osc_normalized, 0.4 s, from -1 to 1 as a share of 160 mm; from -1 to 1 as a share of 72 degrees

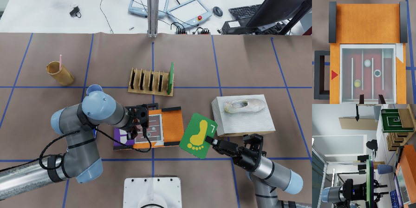R 267 -216 222, 48 88 0, -2 1 -100, 7. L 341 65 129, 1 -26 -97, -100 -4 0, 27. Camera 191 -3 820, 35 -2 -94, -2 -100 2

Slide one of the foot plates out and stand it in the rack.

[0.000, 0.000, 0.000, 0.000, 0.000, 0.000, 1.00, -0.004, 0.136, -0.063, -0.129, -0.006, 0.006, 0.37]
